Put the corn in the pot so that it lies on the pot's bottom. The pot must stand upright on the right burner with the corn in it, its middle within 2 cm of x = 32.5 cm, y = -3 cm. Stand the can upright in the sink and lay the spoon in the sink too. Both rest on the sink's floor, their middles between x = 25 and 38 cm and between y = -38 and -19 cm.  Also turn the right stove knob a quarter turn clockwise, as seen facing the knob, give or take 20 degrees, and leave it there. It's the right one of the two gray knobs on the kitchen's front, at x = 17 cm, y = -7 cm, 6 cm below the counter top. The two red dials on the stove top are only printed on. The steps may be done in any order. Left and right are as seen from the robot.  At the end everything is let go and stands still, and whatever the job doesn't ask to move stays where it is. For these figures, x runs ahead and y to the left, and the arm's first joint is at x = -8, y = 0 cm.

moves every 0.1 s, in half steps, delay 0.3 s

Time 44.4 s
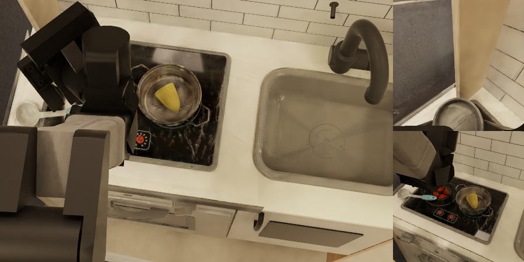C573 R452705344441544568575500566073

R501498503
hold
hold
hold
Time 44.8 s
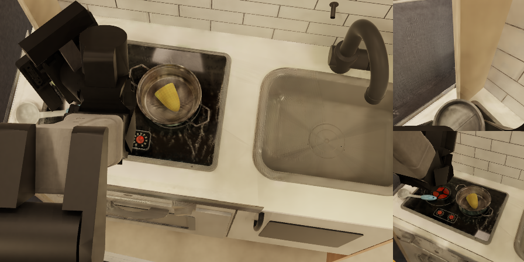C573 R452706344441544568575500566073

hold
hold
R501502498500500500476
R501502498500500500476
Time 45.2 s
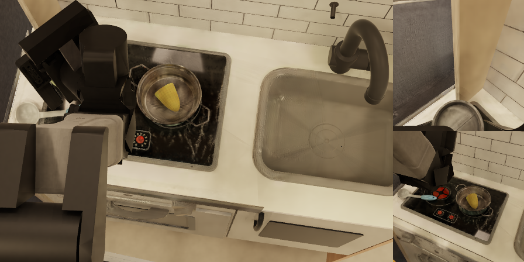C573 R452706344441543568575499566073

R501502498500500500486
R501502498498498499488
R501502498498498499488
R501502498498498499488
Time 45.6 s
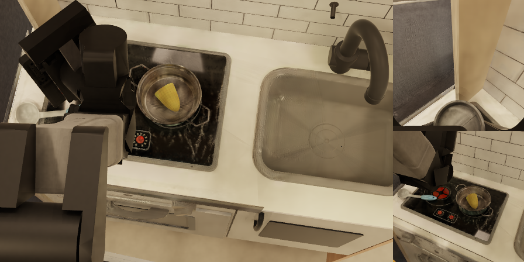C573 R452706344441543568575499566062

R510484484494506500490
R519468468487512500490
R543456455485522501490
R560448442487530500490
R570454443491534501490
R576466439489536501490
R574472437489536501490
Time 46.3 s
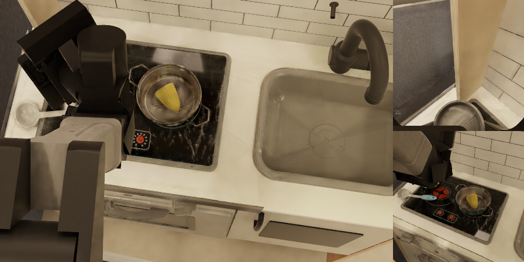C573 R454702342444545570578501562062

R575470435491536501490
R577468435493536502490
R577470435493536502490
R573474434492534504490
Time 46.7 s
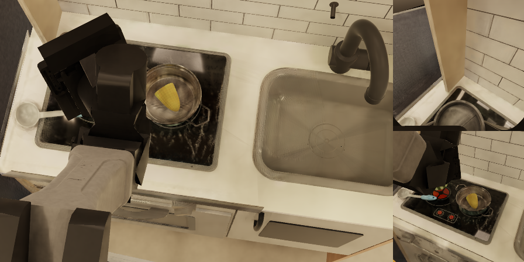C573 R465695335457546578588501548062

R572480436492534504490
R574484437492534504490
R576488439492534504490
R578494444493534502490
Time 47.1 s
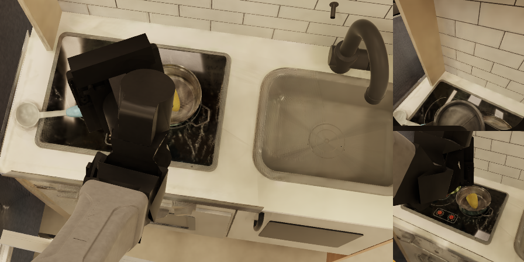C573 R478688328472545585595500532062

R581500449495534503490
R581504454495534503490
R553508461495524503490
R555504476500522500490
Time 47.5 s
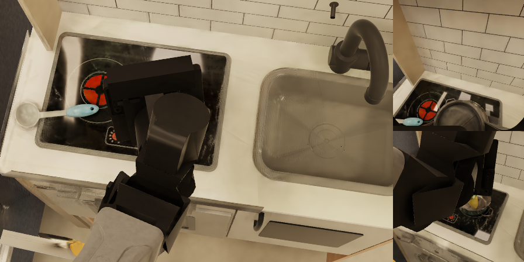C573 R491684322487545589599500514062

R561500489504524499490
R582498496507530498490
R573498502508526496490
R578500507508528494490
